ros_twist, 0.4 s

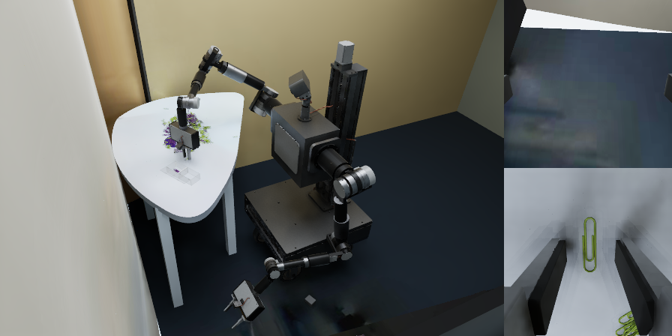R 591 -201 18, 0 0 -100, 44 -90 0, 25. L 633 399 -470, 73 -1 -68, 0 -100 2, 82. Base. Head -31 33. Camera 957 1303 1114, -34 -71 -61, -90 43 0

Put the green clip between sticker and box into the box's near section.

right_twist: {linear: {x: 0.000, y: 0.001, z: -0.008}, angular: {x: 0.00, y: 0.01, z: 0.00}}
right_gripper: {position: 0.026}
left_twist: {linear: {x: 0.000, y: 0.000, z: 0.000}, angular: {x: 0.00, y: 0.00, z: 0.00}}
left_gripper: {position: 0.082}
cmd_vel: {linear: {x: 0.000, y: 0.000}, angular: {z: 0.000}}
head: {pan: 0.00, tilt: 0.00}
